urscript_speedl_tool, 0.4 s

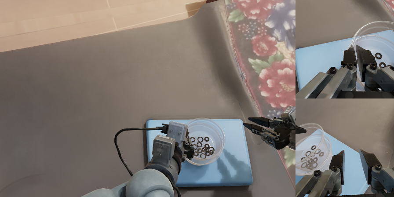R 273 889 355, -67 53 51, 68 17 71, 24. L 104 910 339, 34 64 69, 94 -18 -30, 5. Camera 1034, 0 90 43, 100 0 0

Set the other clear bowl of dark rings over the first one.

speedl(in_tool([0.000, 0.000, 0.000, 0.00, 0.00, 0.00]), a=5) # right
rq_move(192) # right
speedl(in_tool([-0.021, -0.005, 0.020, 0.02, -0.02, 0.01]), a=5) # left
rq_move(209) # left
